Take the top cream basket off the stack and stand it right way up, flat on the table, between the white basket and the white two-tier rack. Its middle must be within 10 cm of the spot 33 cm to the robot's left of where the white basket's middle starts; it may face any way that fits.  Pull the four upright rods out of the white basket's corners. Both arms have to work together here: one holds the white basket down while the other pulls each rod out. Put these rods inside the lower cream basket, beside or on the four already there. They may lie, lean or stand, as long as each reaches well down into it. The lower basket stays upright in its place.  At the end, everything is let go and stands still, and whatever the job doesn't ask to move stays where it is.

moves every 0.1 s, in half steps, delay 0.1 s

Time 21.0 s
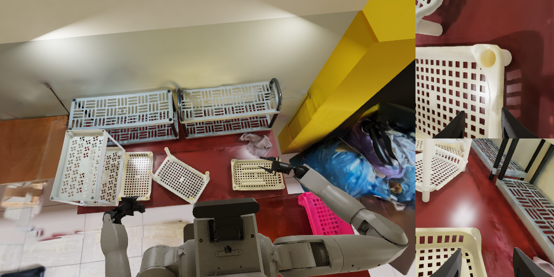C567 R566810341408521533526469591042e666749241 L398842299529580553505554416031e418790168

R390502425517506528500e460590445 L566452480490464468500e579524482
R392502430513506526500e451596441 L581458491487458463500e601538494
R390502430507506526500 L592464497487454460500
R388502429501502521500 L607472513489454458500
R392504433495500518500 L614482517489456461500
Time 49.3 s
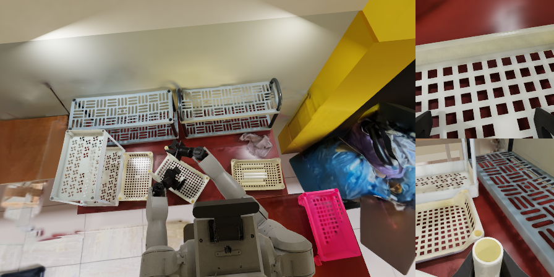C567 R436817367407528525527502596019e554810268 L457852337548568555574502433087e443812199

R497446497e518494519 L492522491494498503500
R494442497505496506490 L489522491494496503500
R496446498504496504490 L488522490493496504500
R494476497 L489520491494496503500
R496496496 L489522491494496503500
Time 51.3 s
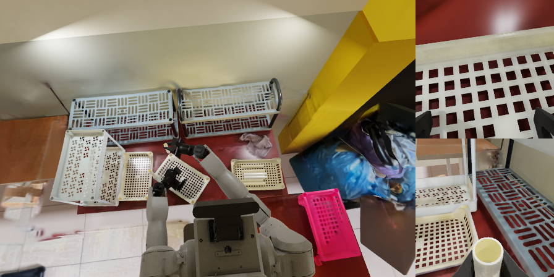C567 R439803366407523528527493596019e560810269 L457852337549568554574501432087e443812199

R635520479551518491490 L496498498496496504500
R597528484532512490490 L496500498
R593522483533510491490 L497496500
R561502490528506496490 L499496501
R577498483538504495490 L499496501
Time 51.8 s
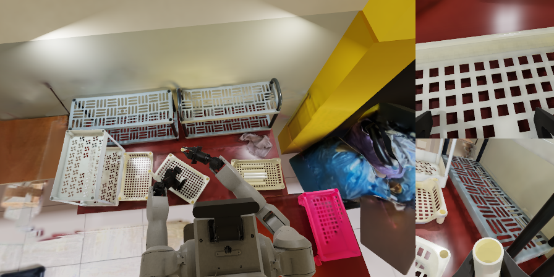C567 R462806362412515545536458584019e582813257 L457852337547570553575500434087e443812200

R567514493530506491490 L499496501
R593524485539508486490 L500494503
R570520490530506489490 L500494503
R584512482533502486490 L500496503
R568512491525502488490 L500496503
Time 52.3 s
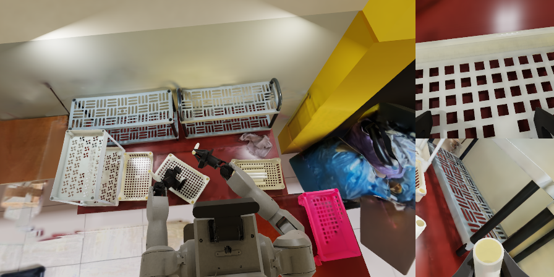C567 R479807359415507552534433565019e598811251 L457852336547571553575500434087e443812200

R590510488532504484490 L500496503
R570514493525504485490 L500496503
R584518482516502479490
R566514489508502482490
R584512485509504478490
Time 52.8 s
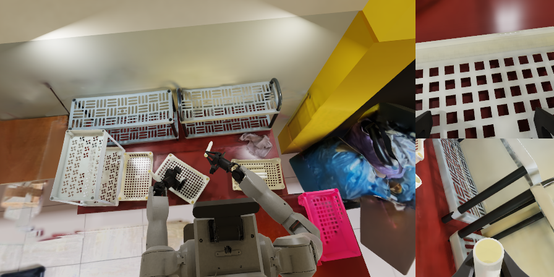C567 R496810357417508555526417550019e614805246 L457852336547571553575500434087e443812200

R567512490508504482490
R590522485500506476490
R565518491497506481490
R586518484495508474490 L497498500
R614536479480516464490 L500490500
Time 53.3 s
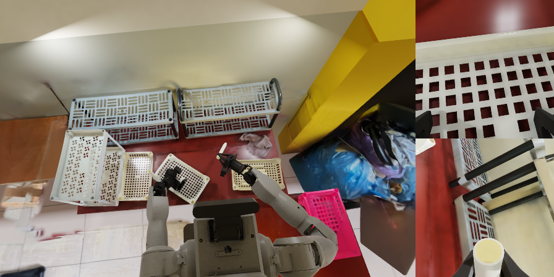C567 R514813355422521559513413548019e629797241 L457852336547571553575500434087e443812199

R637546474468526459490e578438461 L500482500
R643552475459532456490e568442467 L502470493501498499500
R630550473458536460490 L501464483503494497500
R612544471455542466490 L506474462504486496500
R611540473453548464490 L508490444505478493500
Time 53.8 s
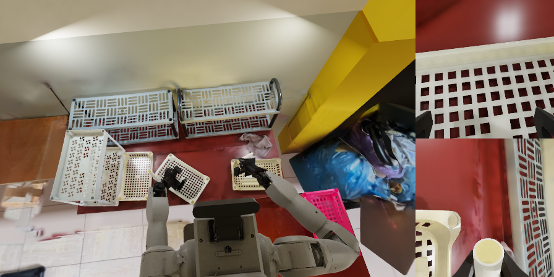C567 R546825350454564562501431572019e643785236 L457846335545570556577502436087e444812197

R604536483459548467490 L516502444503482492500
R591530492466542472490 L520506454500488492500
R564532504480528481490 L511502479502494496500
R539540507489516488490e480520499 L503496497
R518534505497506494490e474530483 L500494503
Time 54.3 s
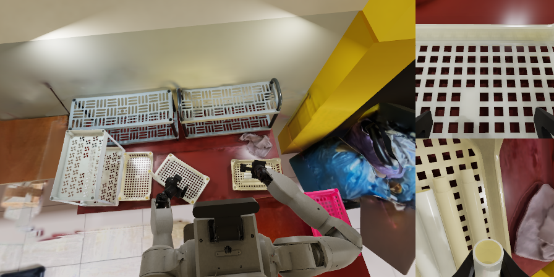C567 R567836345491588546516455588019e645783240 L459847325540568561584499445087e455809185

R499532496 L499496501
R493520493 L499496501
R501508499 L500496503
R503500503
R503500503
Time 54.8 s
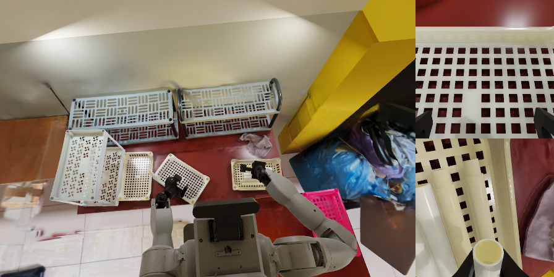C567 R568840345493589545517457589019e642787238 L459846325540567562584500445087e455809185

hold
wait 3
R500500500500500500525
R500500500500500500525
R501500499500500500522
R500500500500500500505
